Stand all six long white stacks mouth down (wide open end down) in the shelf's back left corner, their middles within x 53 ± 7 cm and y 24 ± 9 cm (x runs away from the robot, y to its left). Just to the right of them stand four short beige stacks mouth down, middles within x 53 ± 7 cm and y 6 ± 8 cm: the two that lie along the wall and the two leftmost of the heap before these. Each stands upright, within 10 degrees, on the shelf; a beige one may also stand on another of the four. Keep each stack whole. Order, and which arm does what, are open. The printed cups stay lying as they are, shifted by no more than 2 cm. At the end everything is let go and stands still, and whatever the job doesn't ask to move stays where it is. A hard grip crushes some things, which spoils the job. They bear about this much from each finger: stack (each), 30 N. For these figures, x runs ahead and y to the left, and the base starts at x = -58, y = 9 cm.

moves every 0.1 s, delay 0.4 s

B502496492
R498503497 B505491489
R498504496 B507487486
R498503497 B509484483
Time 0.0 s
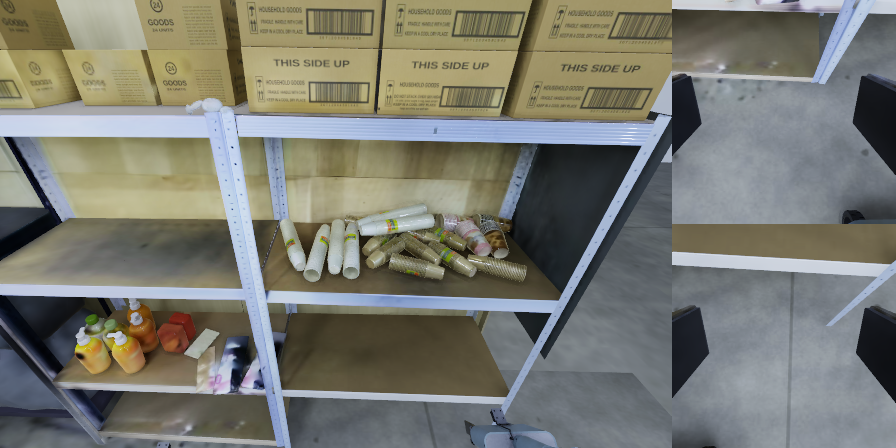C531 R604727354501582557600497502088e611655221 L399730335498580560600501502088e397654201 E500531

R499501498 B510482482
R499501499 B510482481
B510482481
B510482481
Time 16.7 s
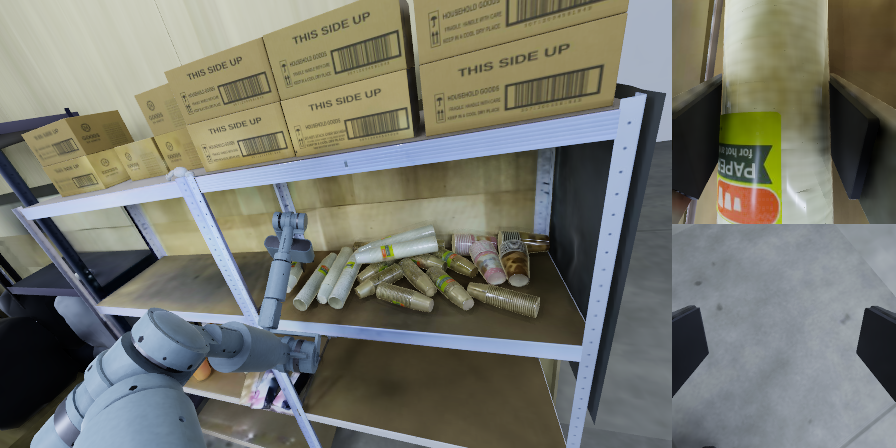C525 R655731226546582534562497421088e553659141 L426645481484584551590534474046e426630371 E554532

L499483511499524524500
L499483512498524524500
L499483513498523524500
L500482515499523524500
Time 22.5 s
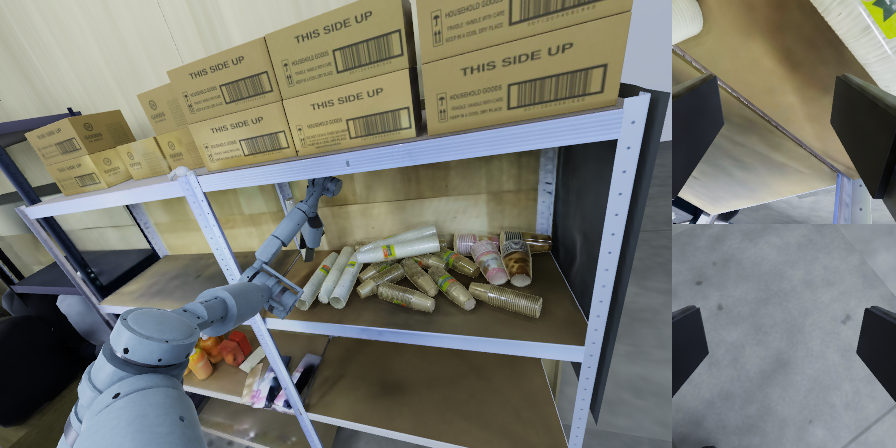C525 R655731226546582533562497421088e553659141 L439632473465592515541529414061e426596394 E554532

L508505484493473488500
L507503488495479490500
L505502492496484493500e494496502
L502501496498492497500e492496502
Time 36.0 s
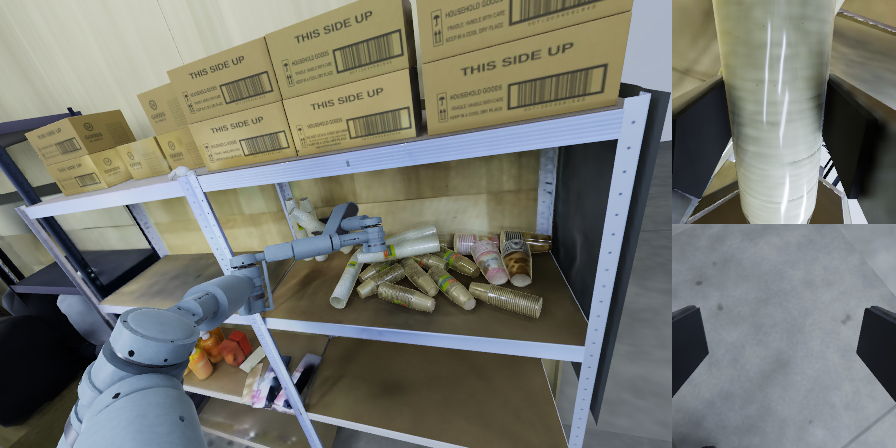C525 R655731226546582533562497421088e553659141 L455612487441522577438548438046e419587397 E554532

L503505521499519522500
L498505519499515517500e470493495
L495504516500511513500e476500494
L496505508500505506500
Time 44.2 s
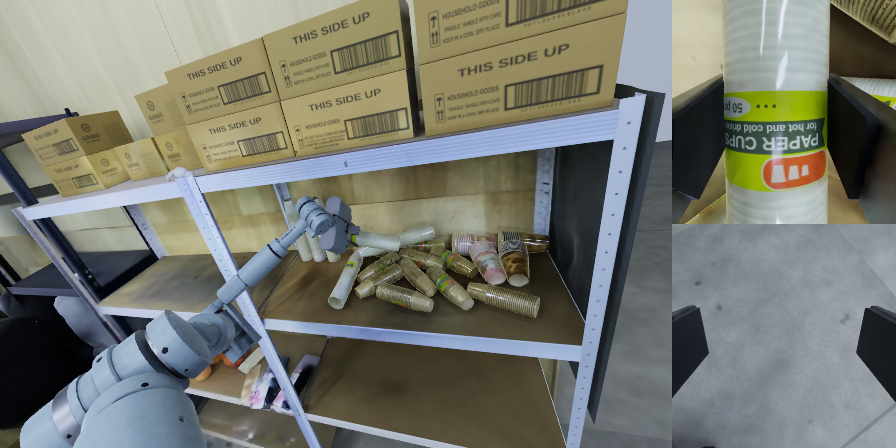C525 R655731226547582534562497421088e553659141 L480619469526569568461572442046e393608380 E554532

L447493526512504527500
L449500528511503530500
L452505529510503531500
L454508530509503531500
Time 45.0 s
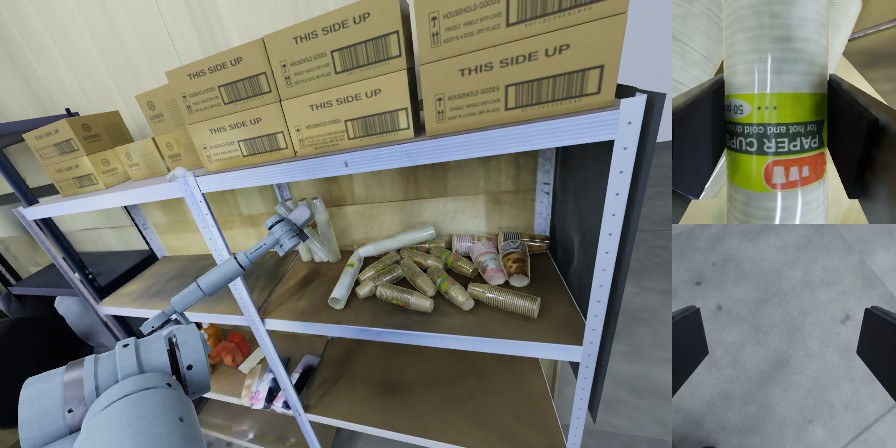C525 R655731226547582534562497421088e553659141 L435611489493546588409533475046e372599372 E554532

L489504508502501508500
L497502502
hold
hold
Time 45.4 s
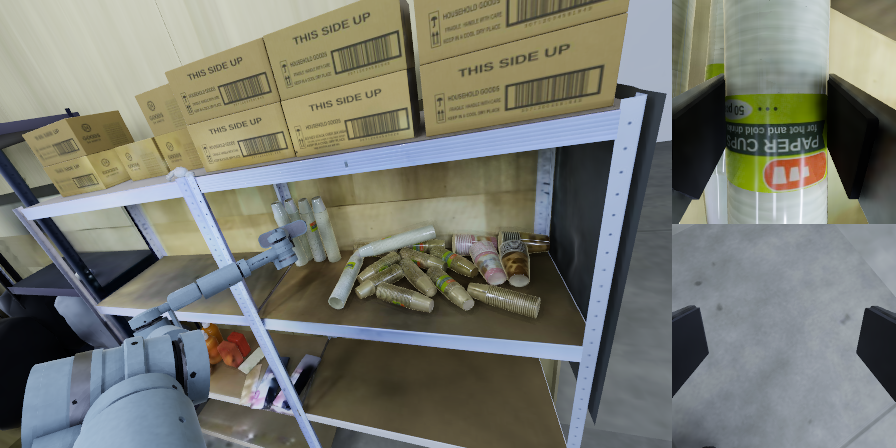C525 R655731226547582534562497421088e553659141 L422615498481535592402503479046e369595371 E554532

hold
L501503499
L502506498499500501500
L501507499
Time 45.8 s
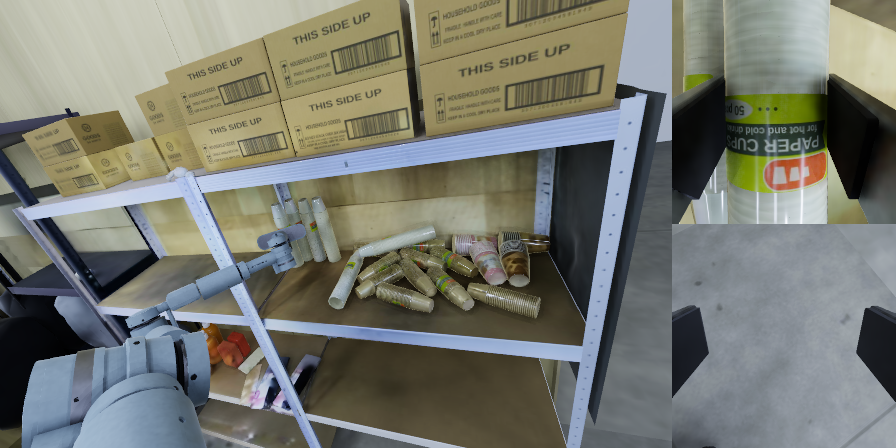C525 R655731226547582534562497421088e553659141 L420616498481535592402501479046e368594371 E554532

L501506500
L500503500500500499515
L500501500500500499515
L499501500500500500506
hold
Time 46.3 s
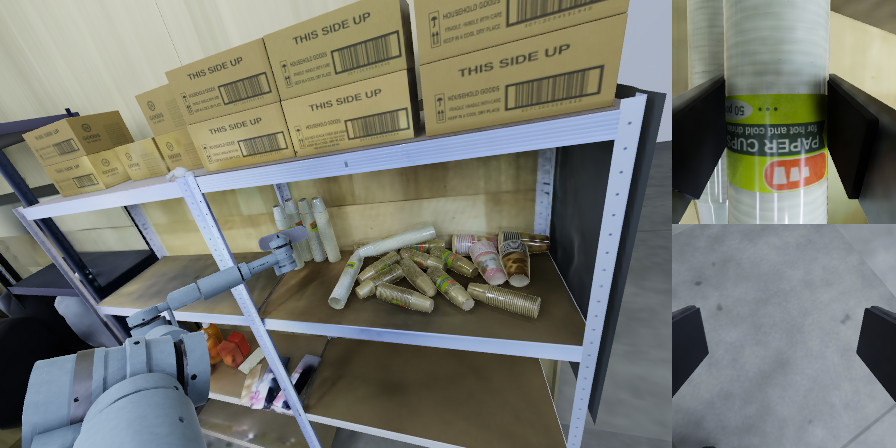C525 R655731226547582534562497421088e553659141 L421618498481535592402499479046e368594371 E554532

hold
hold
hold
hold
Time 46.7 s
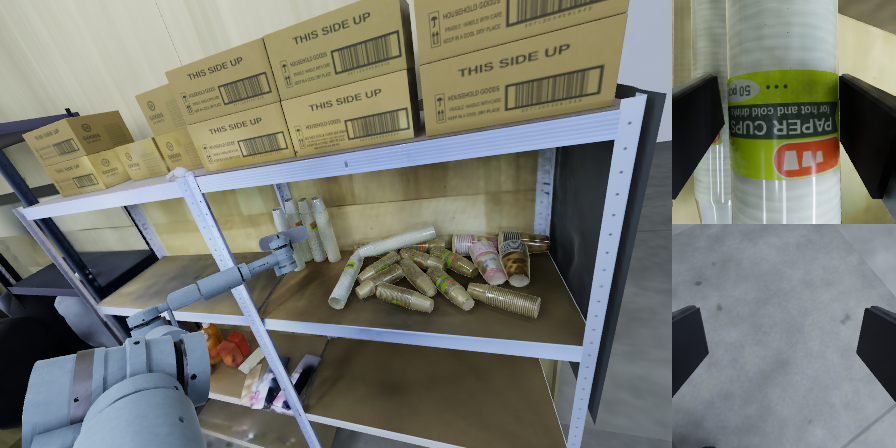C525 R655731226547582534562497421088e553659141 L421618498481535592402500480061e368595371 E554532

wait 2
L503495486
L505490473
L522497467495496490500
L536506465491491479500
L553507473490489474500
L561509481488488471500
L566505488488489471500
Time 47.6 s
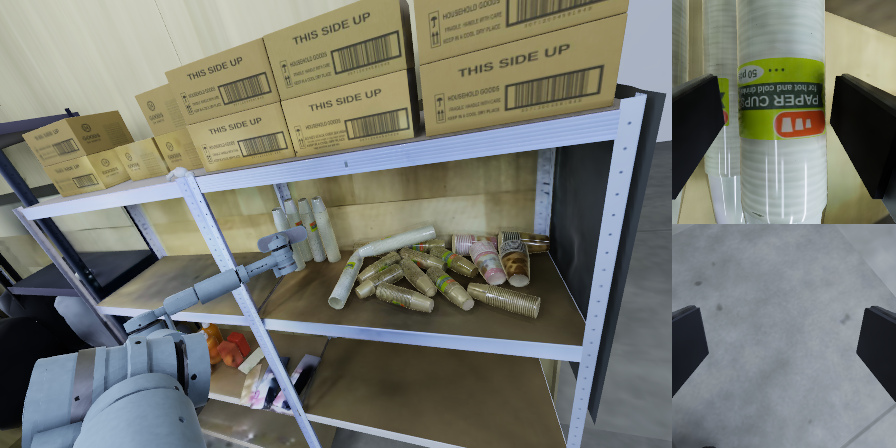C525 R655731227546582534562497422088e553659141 L423617489479539590403505475061e369595372 E554532

L568505492488489472500
L568504493487488474500
L570503493486487474500
L572504493485487474500
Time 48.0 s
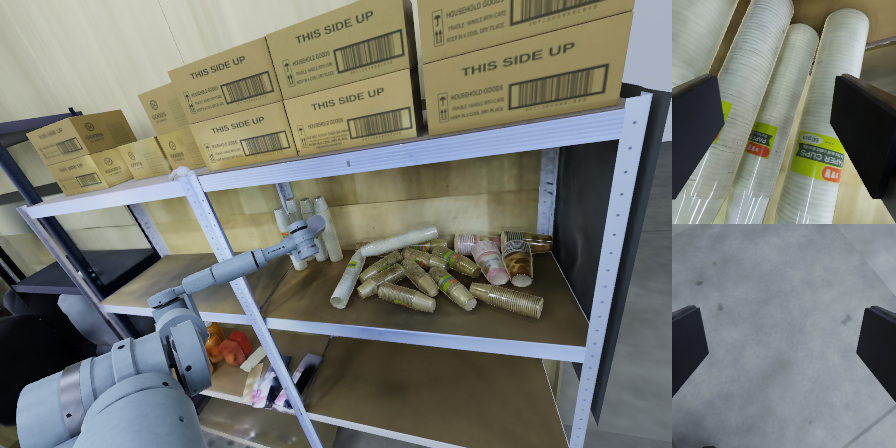C525 R655731226546582533562497421088e553659141 L449622480486561578418538456061e382591383 E554532

L572505493485486475500
L572503493485486476500
L572503492484486477500
L568500491483486479500
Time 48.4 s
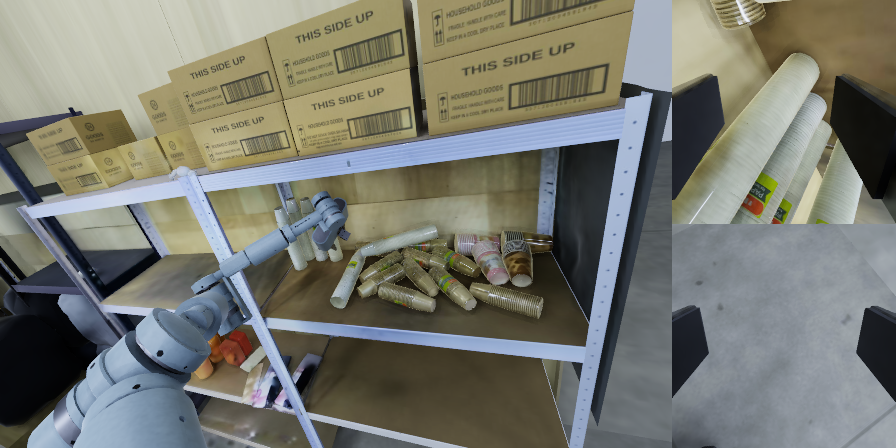C525 R655731226546582533562497421088e553659141 L476626477498578562447552433061e405594391 E554532

L564498491483486481500
L551496493486489485500
L538494494489492489500
L519495497495496495500
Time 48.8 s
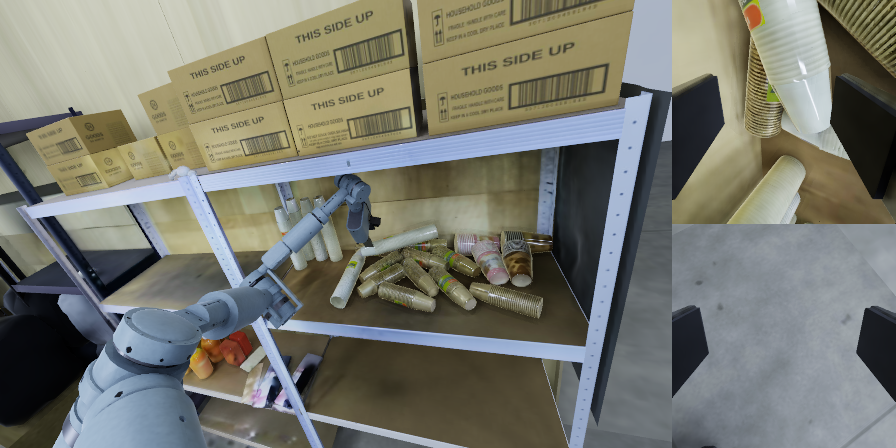C525 R655731226546582533562497421088e553659141 L505628475515588544481546413061e431598393 E554532

L506497499
hold
hold
hold
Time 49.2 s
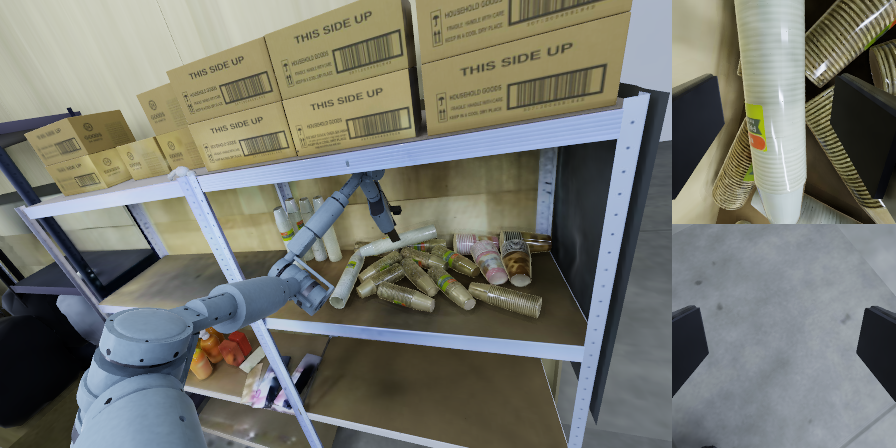C525 R655731225546582533561497421088e553659141 L522626473525591533499534406061e446595393 E554532

L500506503499499499500
L499511506499499498500
L499516508500499498500
L500521509500498498500
L503523508
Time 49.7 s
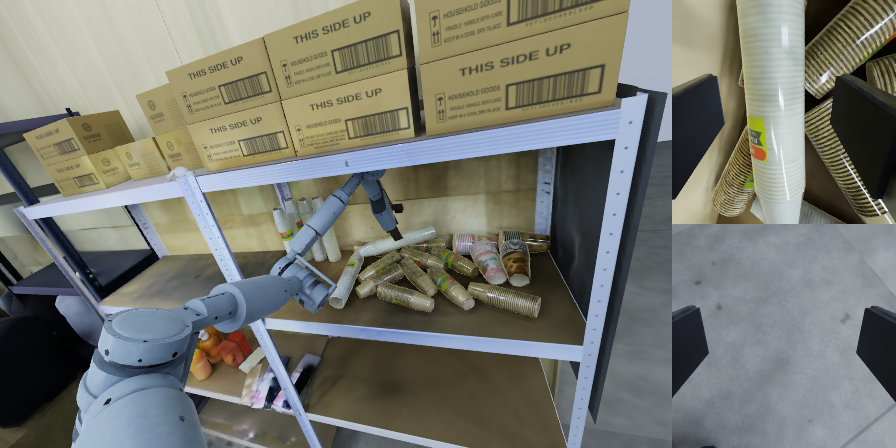C525 R655731226546582533562497421088e553659141 L522627473525591533500534406061e446595393 E554532

L505522507
L505517505
L503514504
L502507502500501500495
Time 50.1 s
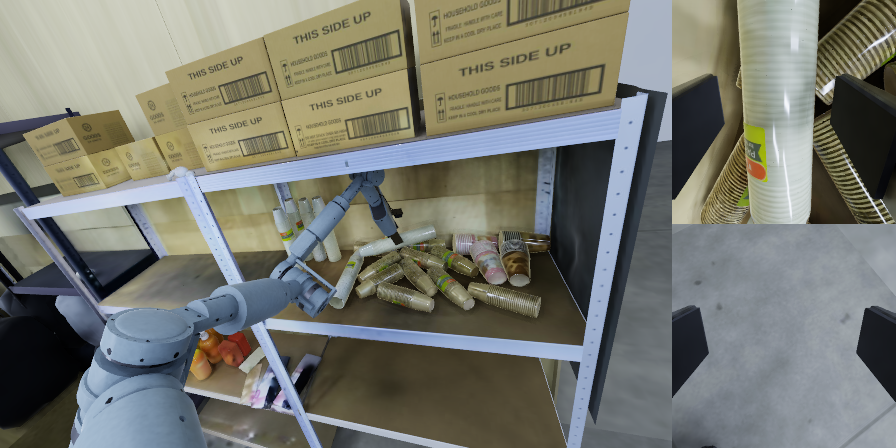C525 R655731226546582533562497421088e553659141 L522634477528590533503533406061e446597392 E554532

L501502500500501500495
L500500500500500500493
L500500500500500500493
hold
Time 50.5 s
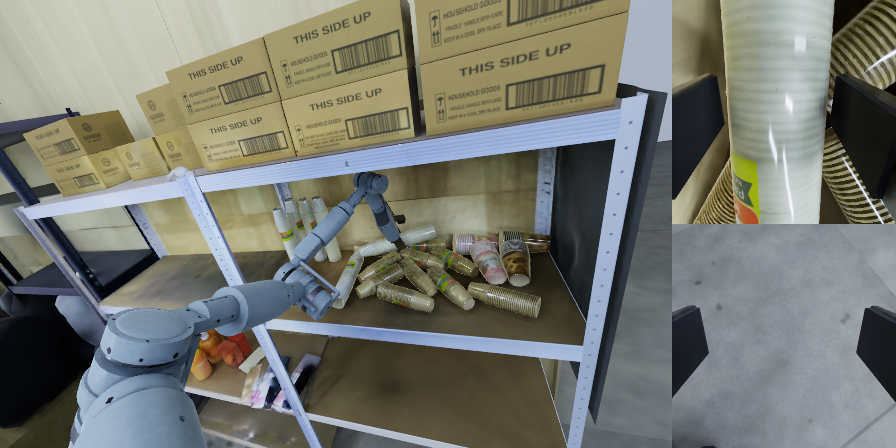C525 R655731226546582533562497421088e553659141 L523640479528590533503533406059e448598391 E554532

hold
hold
hold
L500500500500500500495
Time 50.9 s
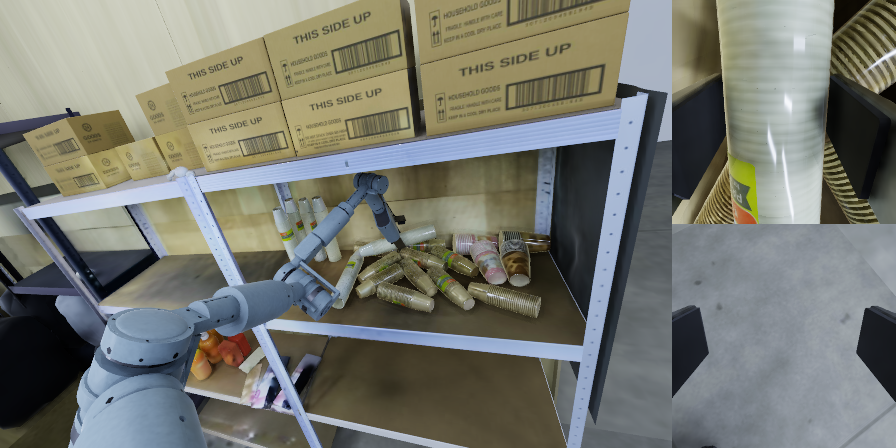C525 R655731226546582533562497421088e553659141 L523640479528590533503533406052e448599391 E554532

L500500500500500500495
L500501500500500500493
L500500501500500500495
L500500500500500500493
L500500500500500500495
L500500500500500500495
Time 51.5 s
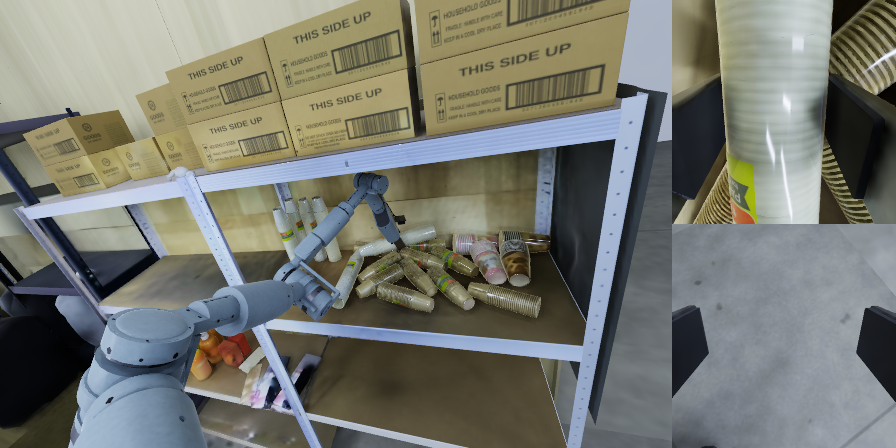C525 R655731226546582533562497421088e553659141 L524640479528590533503533406048e448599391 E554532

L493489500502501503507
L485478500505502506500
L467473499511505513500
L452469499516508519500
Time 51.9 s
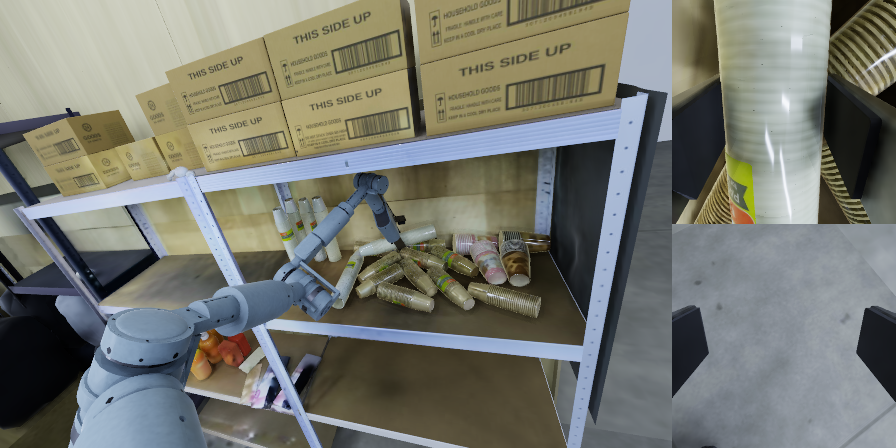C525 R655731226546582533562497421088e553659141 L524640479528590533502533406048e447598391 E554532

L443471498518509522500
L439472498519509523500
L437474499519509524500
L436475499519509525500
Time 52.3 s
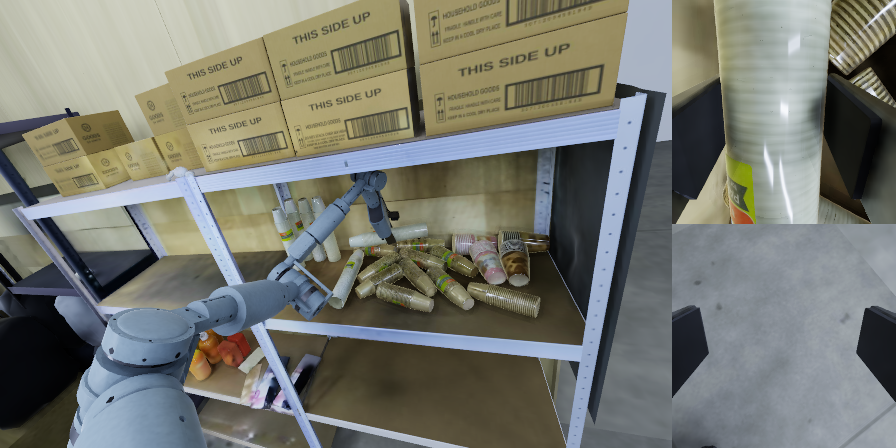C525 R655731226546582533562497421088e553659141 L511630478514589544489545412048e439598392 E554532

L437478503519511526500
L437480507518512527500
L439488510516511529500
L442497512515511530500
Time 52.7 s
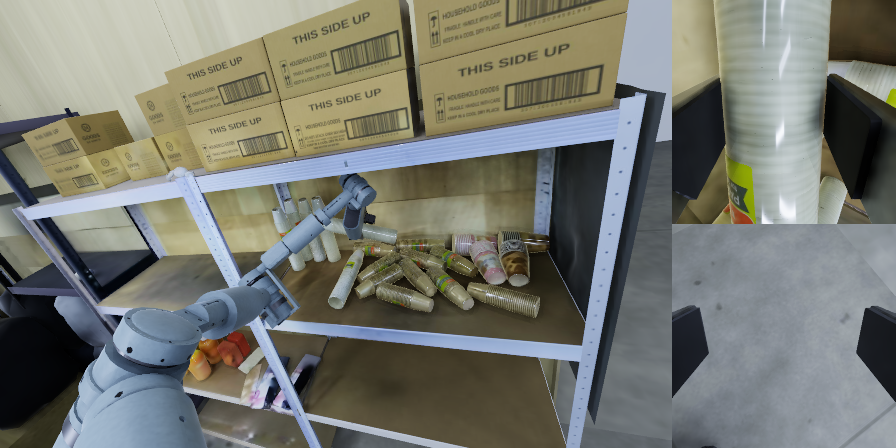C525 R655731226546582533562497421088e553659141 L484618477492574566459558430048e418596393 E554532

L449508514513511531500
L452517515512511532500
L458521518511511531500e477446497
L463522520510510530500e496442503
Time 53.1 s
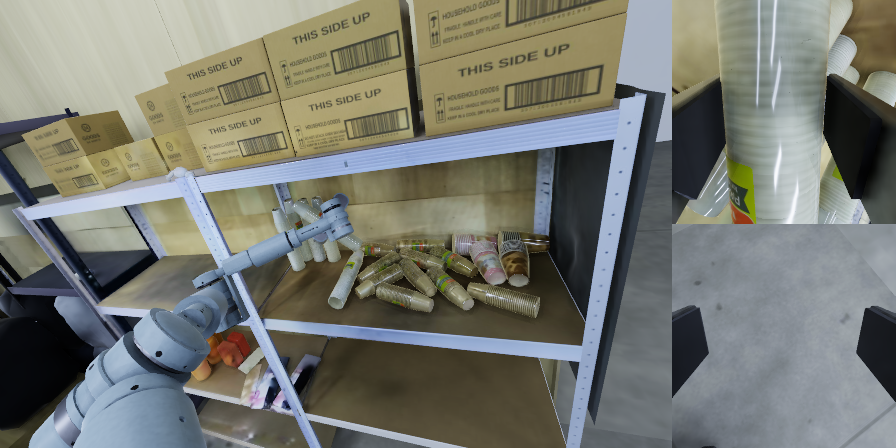C525 R655731226547582533562497421088e553659141 L460612481479550584426548453048e395586391 E554532

L471517519507508524500
L479513516505507519500
L489506508503503510500
L496502502501500503500
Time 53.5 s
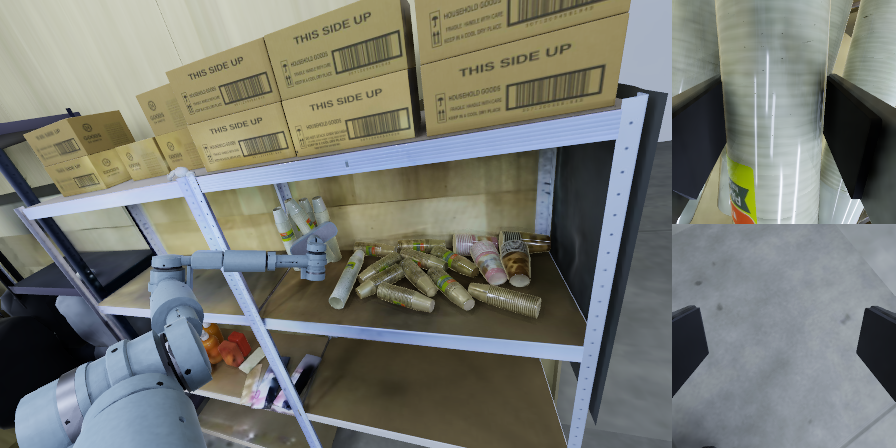C525 R655731226546582534562497421088e553659141 L442618488477525594405517473048e383569389 E554532

Le501498500
Le503494501
L502495501e502493500
L503495501
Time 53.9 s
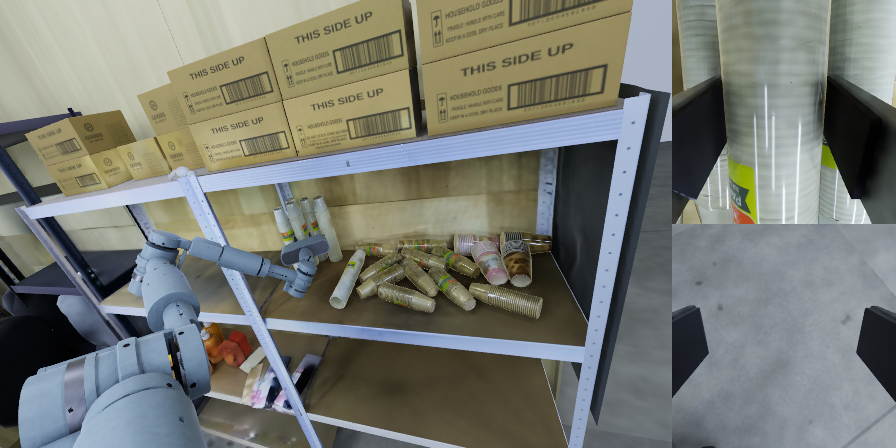C525 R655731226547582533562497421088e553659141 L436623492479518596402502478048e386559390 E554532

L502498501
hold
hold
hold
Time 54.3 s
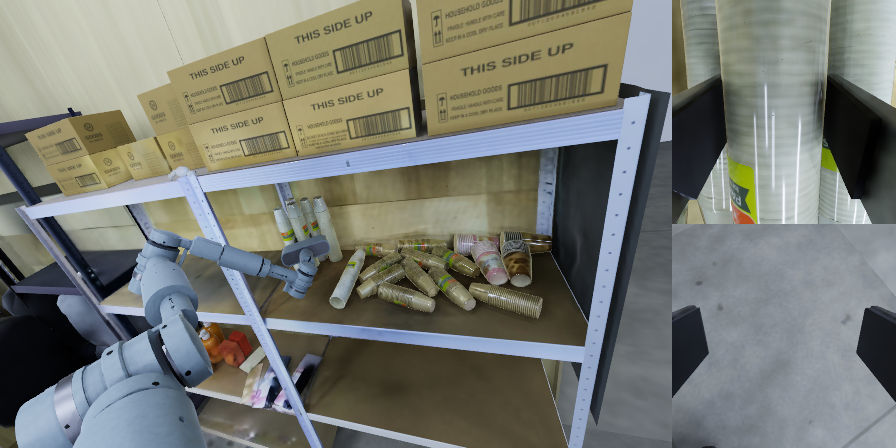C525 R655731226546582533562497421088e553659141 L437622492479518596402502478048e386559391 E554532

hold
hold
hold
L500503498499500500500
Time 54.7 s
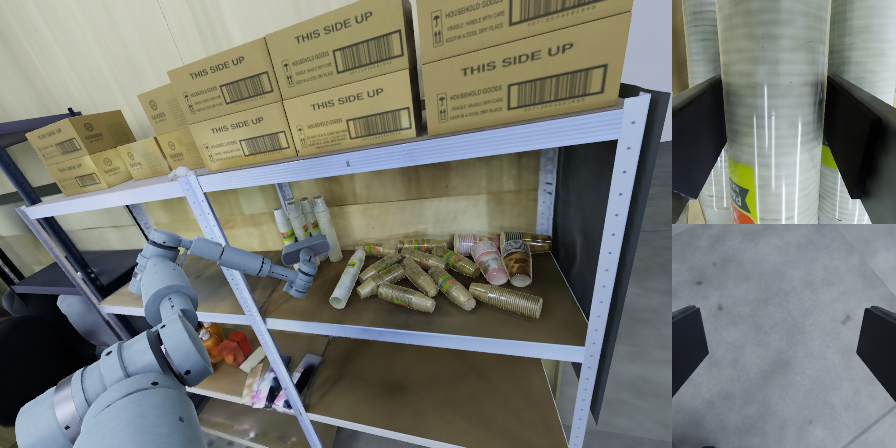C525 R655731226546582533562497421088e553659141 L437622492479518596402502478048e386559391 E554532

L500506497497500500500
L500507499
L500507500
L500504500500500501514
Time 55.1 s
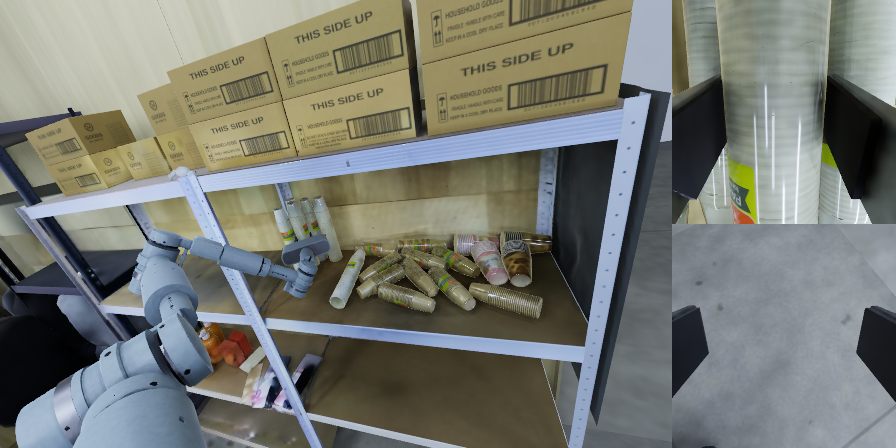C525 R655731226546582533562497421088e553659141 L437622492479518596402502478048e386559391 E554532

L500501500500500500514
L500500500500500500505
hold
hold
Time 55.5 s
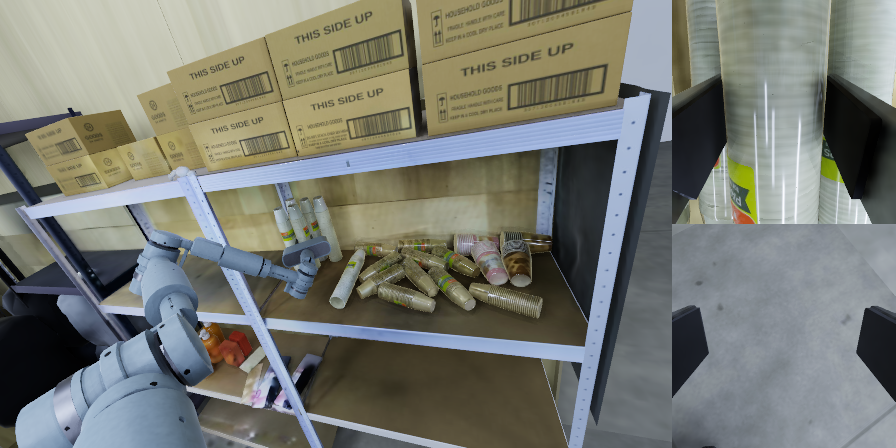C525 R655731226546582533562497421088e553659141 L437625491479520596402501478056e386559391 E554532

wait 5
L503498485
L505495471
L510498472500494490500
L512503478499486480500
L516507483498481475500
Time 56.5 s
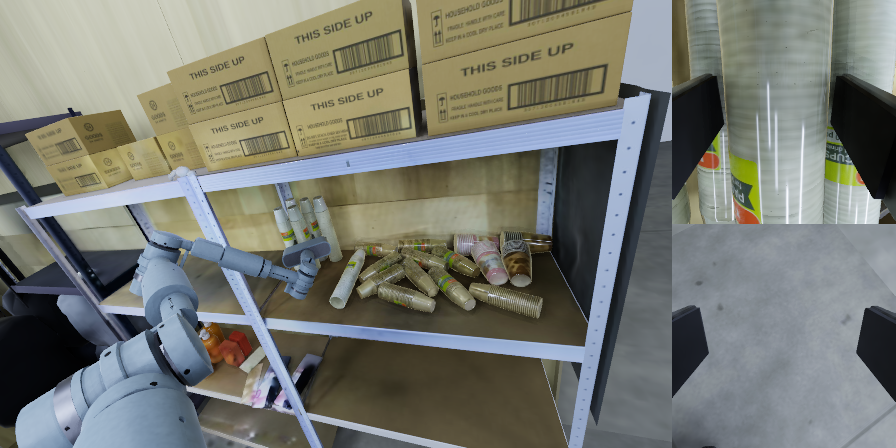C525 R655731226546582533562497421088e553659141 L437624489478519596403501478062e386561391 E554532

L517508486498479473500
L518509488498478472500
L519508489498478472500
L520507489498477473500
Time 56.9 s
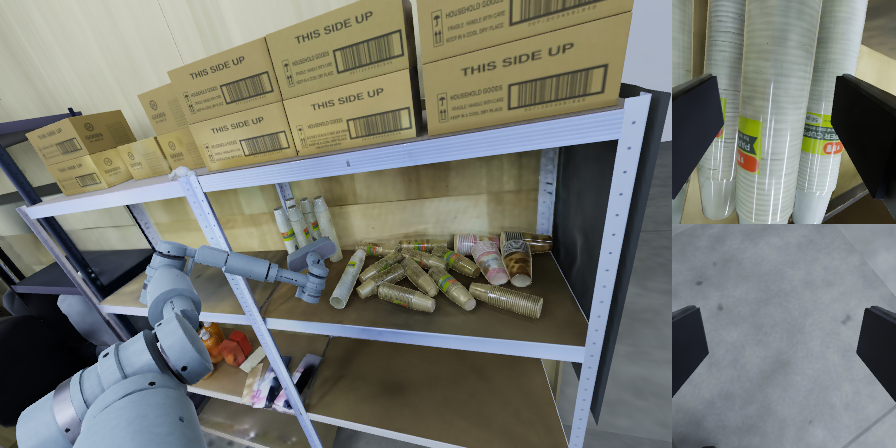C525 R655731226546582533562497421088e553659141 L441624479467525591411522461062e389572391 E554532

L519507489497476474500
L520506490497476474500
L520506490497476475500
L520506490497476475500
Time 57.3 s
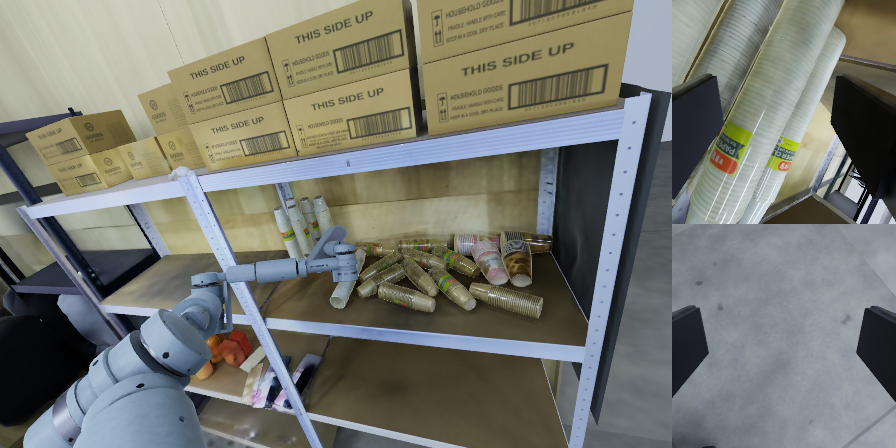C525 R655731226546582533562497421088e553659141 L448628474451543576444551435062e402594391 E554532

L521505490497475475500
L521505490496475476500
L521505490496475476500
L521504490496474477500
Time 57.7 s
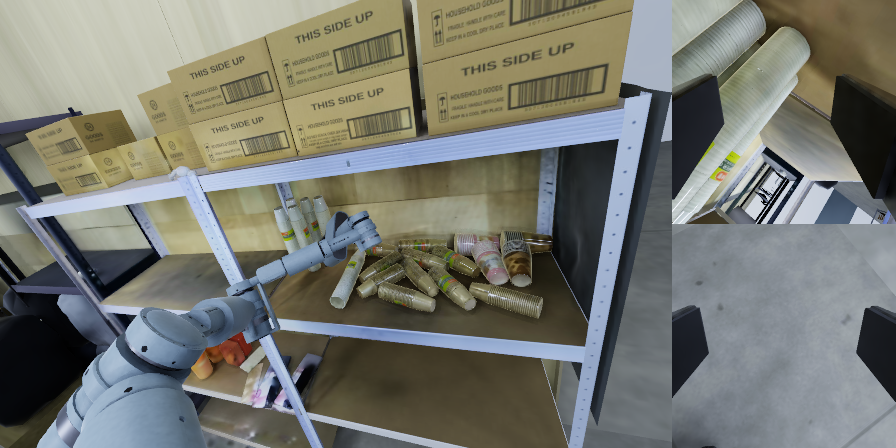C525 R655731226546582533562497421088e553659141 L455631470447565555492561421062e420603391 E554532

L521504490495474477500
L522504491495474477500
L521504491495474478500
L521503492494475479500
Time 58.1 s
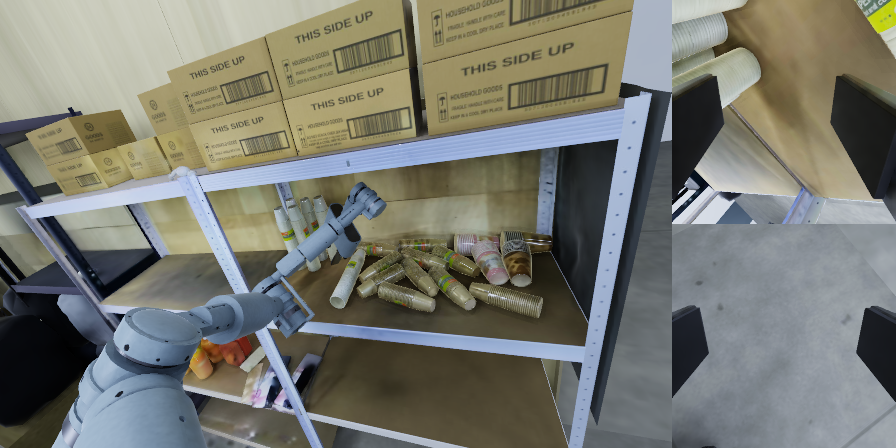C525 R655731226546582533562497421088e553659141 L463633466456584533543551426062e435604390 E554532

L520502493494476480500
L516500494495482485500
L512500496496487489500
L506500498498493494500
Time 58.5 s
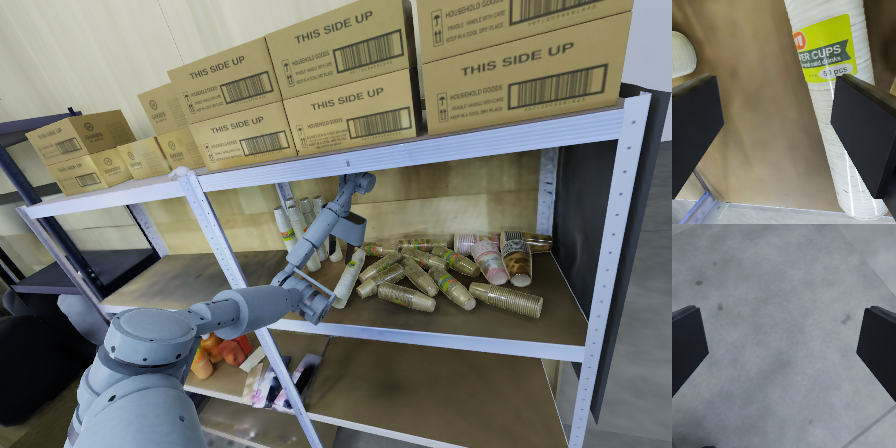C525 R655731226546582533562497421088e553659141 L472635462477596513581526448062e445602390 E554532

L502500499
hold
hold
L500507501
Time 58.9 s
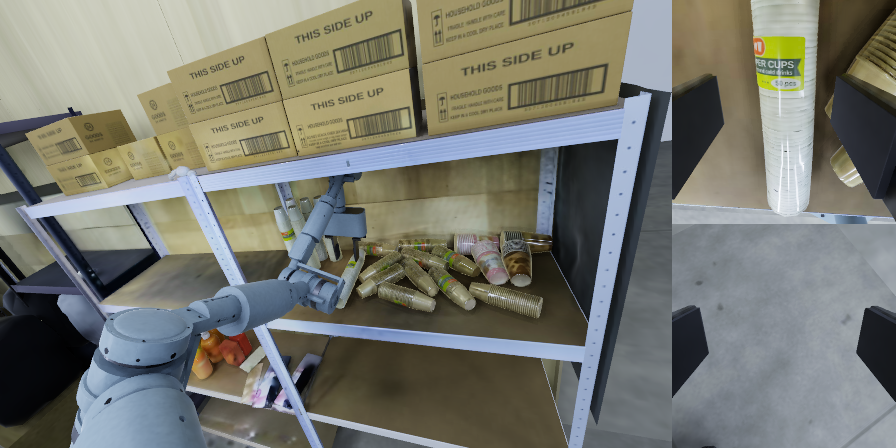C525 R655731226546582533562497421088e553659141 L477635461492600505593509466062e449601389 E554532

L501513502
L501521502500499500500
L501526502
L499527501
L498527500e489509498
